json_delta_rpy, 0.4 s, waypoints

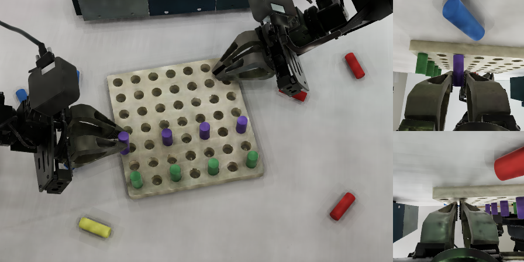R 401 -31 28, -17 82 -55, -98 -18 3, 2. L 287 110 47, 13 -81 -57, 97 21 -8, 12. Camera -1 5 702, 42 0 -91, 0 -100 0

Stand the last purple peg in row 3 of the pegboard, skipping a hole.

{"right": {"position": {"x": -5.7, "y": -0.2, "z": -14.2}, "rotation": {"roll": -2.1, "pitch": 0.1, "yaw": 0.9}, "grip": 0.01}, "left": {"position": {"x": 1.1, "y": -5.6, "z": -2.3}, "rotation": {"roll": 0.5, "pitch": -0.1, "yaw": -0.7}, "grip": 0.00}}
